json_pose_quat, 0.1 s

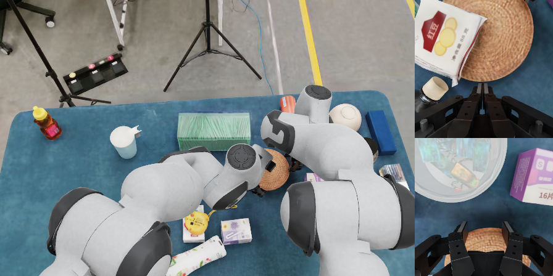R 591 -300 45, -14 7 -99, -99 -10 13, 50. L 502 -158 44, 15 -14 -98, -68 -73 0, 1. Camera 54 -42 1178, 49 1 -87, -2 -100 -2
{"right": {"position": [0.591, -0.300, 0.045], "rotation": [0.019, 0.739, -0.669, -0.075], "gripper": 0.050}, "left": {"position": [0.502, -0.158, 0.044], "rotation": [0.037, 0.927, -0.362, 0.094], "gripper": 0.001}}

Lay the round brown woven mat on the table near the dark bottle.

{"right": {"position": [0.576, -0.293, 0.063], "rotation": [0.022, 0.738, -0.668, -0.090]}, "left": {"position": [0.498, -0.160, 0.076], "rotation": [0.042, 0.925, -0.362, 0.106], "gripper": 0.000}}
